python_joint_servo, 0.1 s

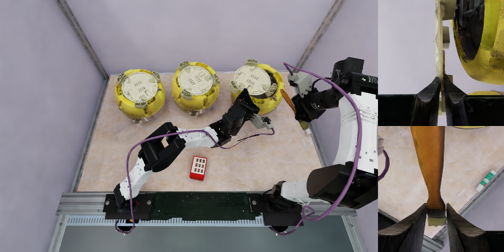R joints -19 81 92 -80 -21 -57, 274 -366 259, 43 24 -87, 64 -76 11, 24. L joints -61 130 92 42 -24 98, 404 -196 236, 81 -59 5, 10 6 -99, 4. Camera -109 19 852, 50 3 -87, 1 -100 -4
right.servo_j([-0.334, 1.413, 1.602, -1.391, -0.368, -0.997])
right.gripper.move(0.024)
left.servo_j([-1.061, 2.277, 1.601, 0.739, -0.426, 1.712])
left.gripper.move(0.004)

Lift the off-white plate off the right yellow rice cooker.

right.servo_j([-0.269, 1.388, 1.617, -1.371, -0.413, -0.932])
right.gripper.move(0.000)
left.servo_j([-1.035, 2.031, 1.359, 0.752, -0.383, 1.685])
left.gripper.move(0.000)
